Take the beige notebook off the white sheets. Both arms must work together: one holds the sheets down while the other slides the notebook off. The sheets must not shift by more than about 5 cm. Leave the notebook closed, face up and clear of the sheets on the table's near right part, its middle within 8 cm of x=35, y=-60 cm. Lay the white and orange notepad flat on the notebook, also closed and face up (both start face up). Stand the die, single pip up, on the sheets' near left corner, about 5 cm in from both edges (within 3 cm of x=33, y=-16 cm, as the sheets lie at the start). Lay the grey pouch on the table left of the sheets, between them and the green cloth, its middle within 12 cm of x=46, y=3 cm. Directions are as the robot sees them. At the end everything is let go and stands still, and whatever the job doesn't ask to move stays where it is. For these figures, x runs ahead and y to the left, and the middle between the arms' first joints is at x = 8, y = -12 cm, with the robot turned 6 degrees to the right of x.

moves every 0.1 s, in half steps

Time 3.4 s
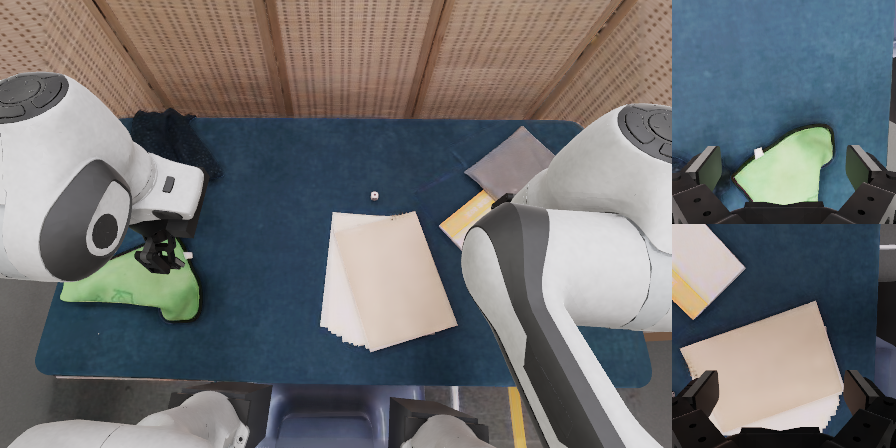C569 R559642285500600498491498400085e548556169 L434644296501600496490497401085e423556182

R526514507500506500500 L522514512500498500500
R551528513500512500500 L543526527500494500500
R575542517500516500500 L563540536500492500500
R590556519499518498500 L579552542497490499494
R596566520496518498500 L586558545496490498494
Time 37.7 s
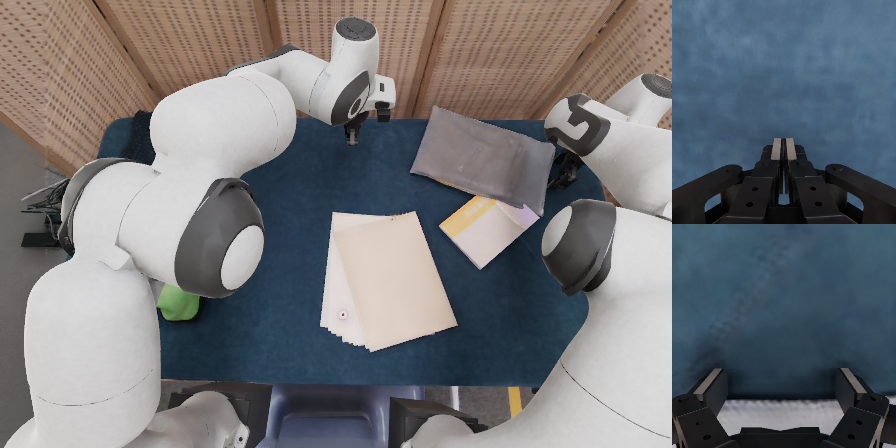C569 R642715364499600500461500408074e585601272 L507697380501600501498501400002e451589283

R453490561498470497500
R449490558498470497500
R500500500500500500500
R500500500500500500500
R506500494
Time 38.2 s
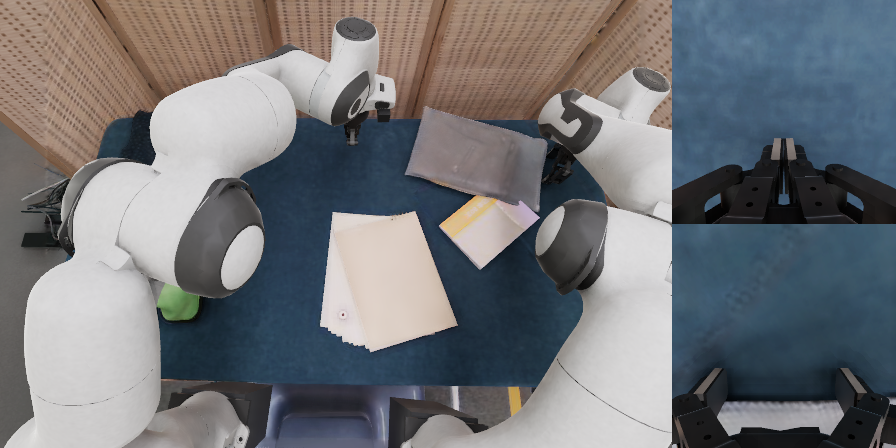C569 R640715367498600501465500406074e585603273 L507697380501600501498501400002e451589283

R506500494
R504500495
R504500495
R504490495
R504480495
R502482496498498497500
R497482499497494495500
R493482504496492493500
R488482508496490493500
R486482509496490493500
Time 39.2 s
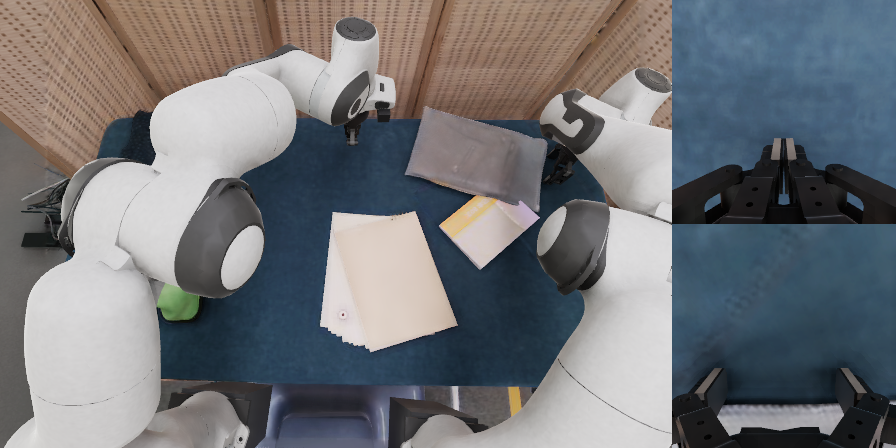C569 R640715367498600501465500406074e585603272 L507697380501600501498501400002e451589283

R483482511496488493500
R481482515497488495500
R481482515497488495500
R479482516497488495500
R480482517497486495500
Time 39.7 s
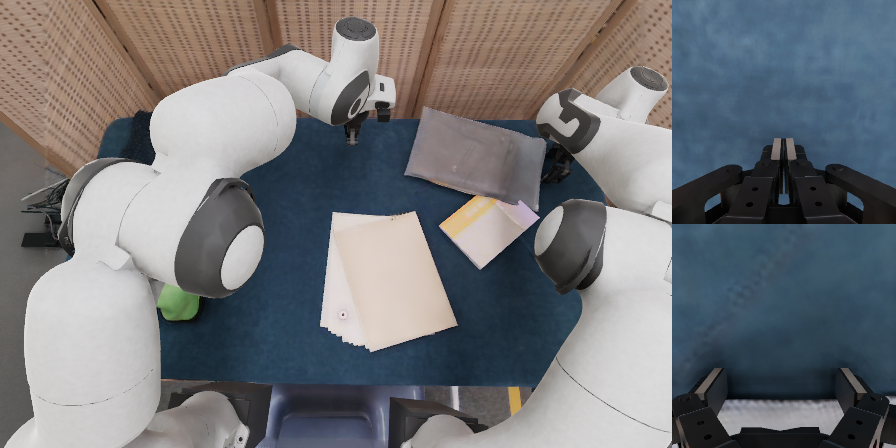C569 R639715368498600501466500406074e584603273 L507697380501600501498501400002e451589283

R479482518497486495500
R477482519497486495500
R473482524497484495500
R469482527497482495500
R464482532497480495500
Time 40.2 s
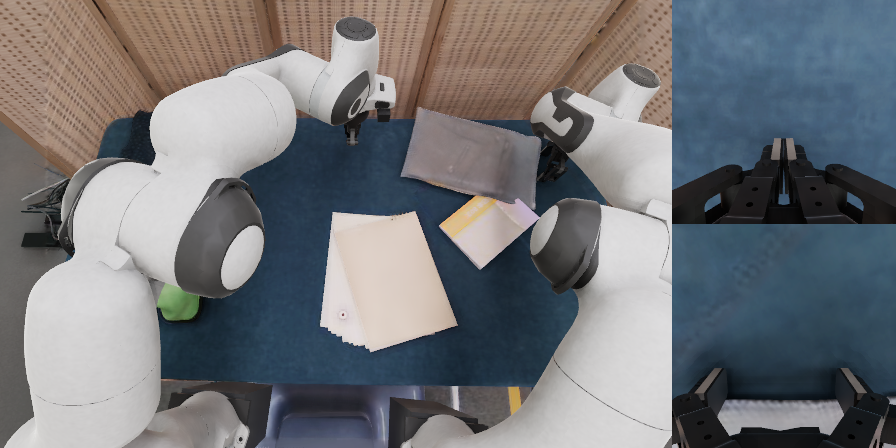C569 R636715369499600500470500405074e583603273 L507697380501600501498501400002e451589283

R460482535498480497500
R456482540498478497500
R453484542497478495500
R452484540497476495500
R449484539497476495500
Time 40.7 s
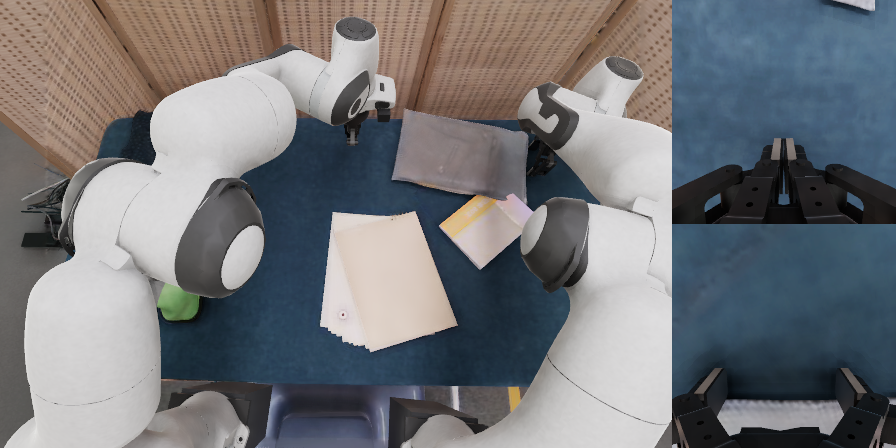C569 R629715374499600500477500403074e581604275 L507697380502600501498501400002e451589283

R446484534498476497500
R444484528498478497500
R443484522497478495500
R441484519497478495500
R439484513497478495500
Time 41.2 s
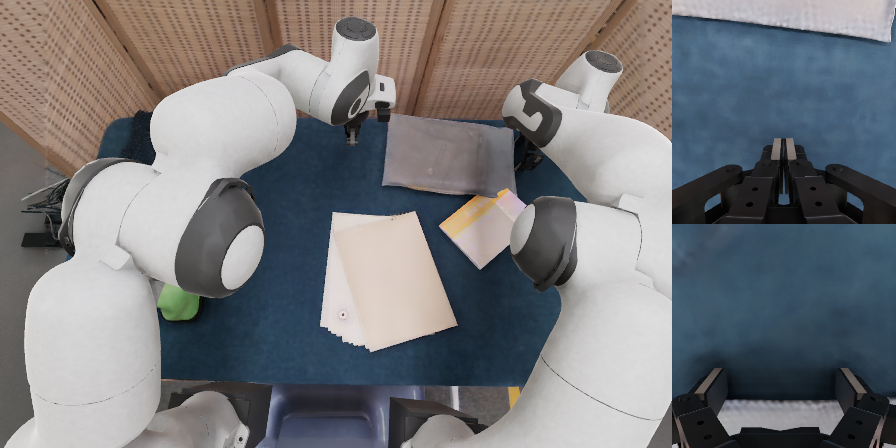C569 R621715378499600500485500401074e578605276 L507697380502600501498501400002e451589283

R439484505498480497500
R448484500498482497500
R452484495498486497500
R454484491498488497500
R453486490498488497500
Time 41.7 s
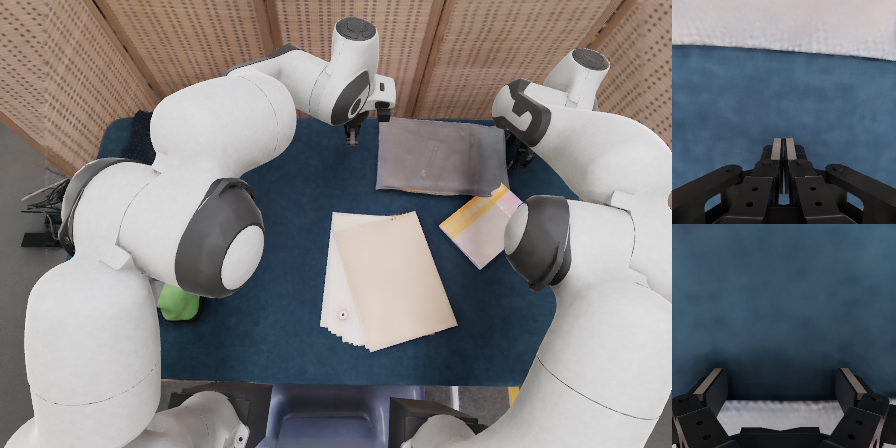C569 R616715379499600500489500401074e576604277 L507697380502600501498501400002e451589283

R455486488498488497500
R455490488498490497500
R456496487498490497500
R458498486496490498500
R461498487497492499500
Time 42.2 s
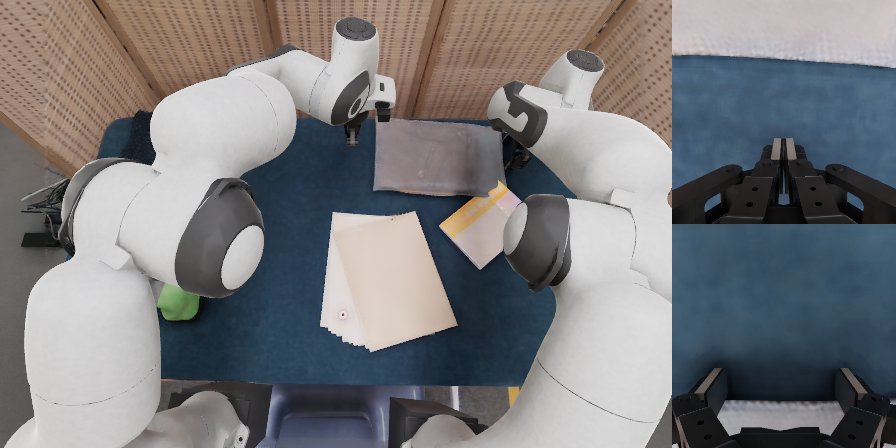C569 R614715379500600500490500400074e575603276 L507697380502600501498501400002e451589283

R462498489497492499500
R462498489497492499500
R462498489497492499500
R462498489497492499500
R462498489497492499500
R462498489497492499500
R462498489497492499500
R462498489497492499500
R462498489496492500500
R462498489496492500500
R462498489496492500500
R462498489496492500500
R487494491496492500500 L523510495500506500499
R511490495496492500500 L545522488499512503499
R517480494496492500500 L559536484499514503499
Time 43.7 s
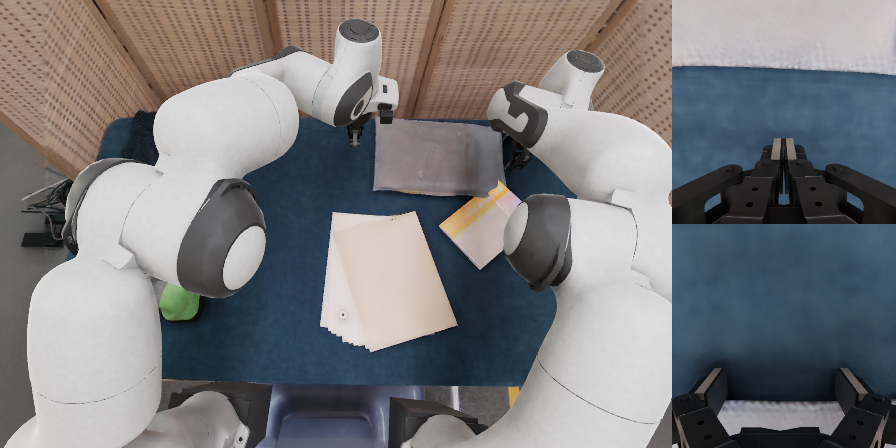C569 R614715378500600500490500400074e575602276 L510698379502600500495501400002e452590283

R525470494496492498500 L564546485499516506499
R525464491496492498500 L545552493499512506499
R520458490499494498500 L524554501500508504499
R507458481 L507542507
R497460473499496498500 L495526510
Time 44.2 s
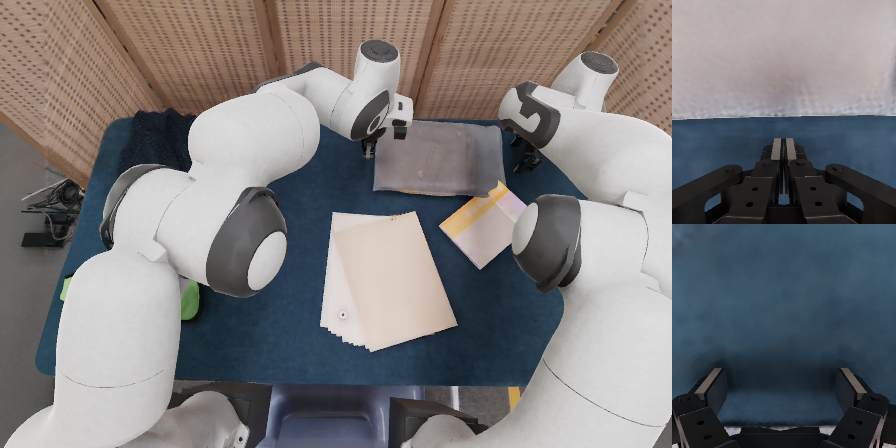C569 R620714376499600500489500401074e577602275 L518707376501600498489498401002e457597285

R488462470 L496512512
R481468470 L496506512
R478472473501496497500 L496506512
R480474480 L495506510
R477478486 L495510510
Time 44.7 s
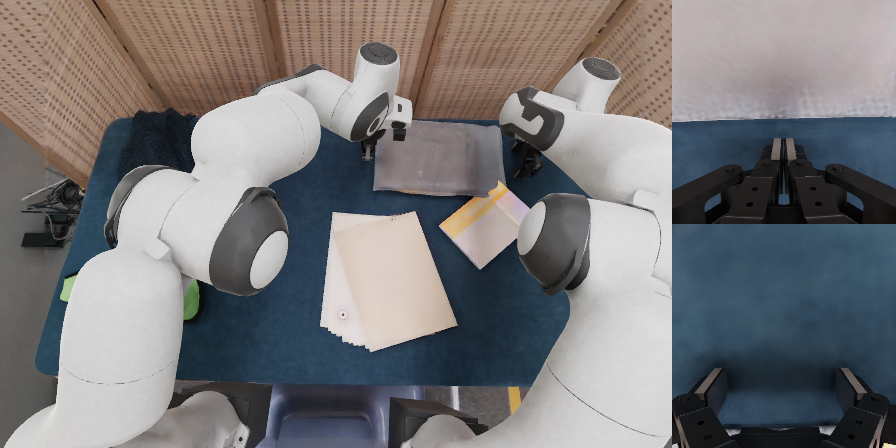C569 R619714372499600499489499401074e577599274 L518709376501600498489498401002e457598285

R476480492 L495512510
R475480494 L496512512
R475478494 L496514512
R475478494 L496514512
R475478494 L496510512
